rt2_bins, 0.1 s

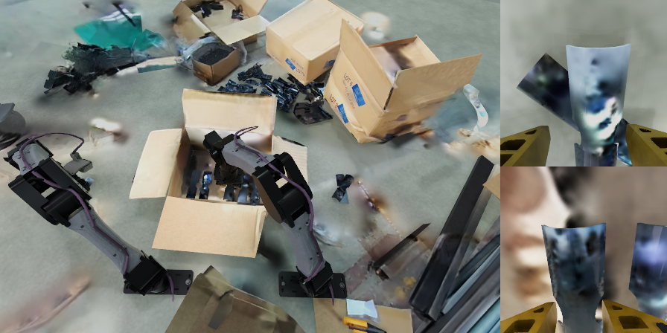R 329 35 25, 2 1 -100, -10 -99 -2, 31. L 290 578 23, -1 1 -100, -33 -94 0, 53. Camera -90 -34 869, 51 0 -86, 2 -100 1

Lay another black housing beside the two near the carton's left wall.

0 128 128 129 129 128 128 201 128 128 128 128 128 128 108
